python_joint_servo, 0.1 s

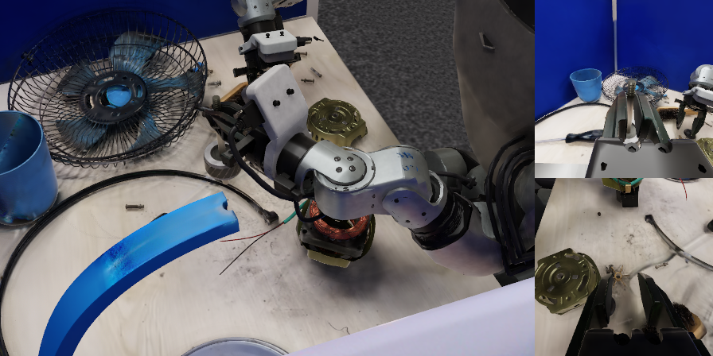R joints -24 -61 21 27 25 -29 82, 212 -203 49, 0 76 -65, 100 1 2, 30. L joints -41 1 -7 -24 -3 53 -40, 327 -59 210, 52 -85 -7, -86 -52 2, 8. Camera 418 430 668, -19 -63 -75, -96 29 0
right.servo_j([-0.414, -1.066, 0.369, 0.475, 0.436, -0.502, 1.432])
right.gripper.move(0.030)
left.servo_j([-0.717, 0.021, -0.120, -0.418, -0.050, 0.917, -0.706])
left.gripper.move(0.008)

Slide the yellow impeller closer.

right.servo_j([-0.444, -1.088, 0.407, 0.534, 0.420, -0.547, 1.455])
left.servo_j([-0.715, 0.018, -0.125, -0.423, -0.039, 0.912, -0.695])
left.gripper.move(0.000)
